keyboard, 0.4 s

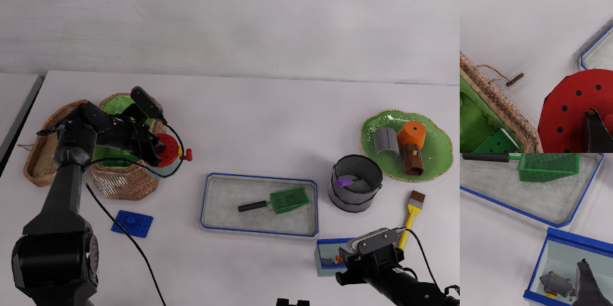R 251 853 413, -31 60 73, 93 2 38, 28. L -155 738 606, 43 78 44, 64 8 -77, 18. Camera 957, 0 78 62, 100 0 0

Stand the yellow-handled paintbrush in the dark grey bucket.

R> d30 w12 e8 L> a26 f2 w40 i1 q3 x18
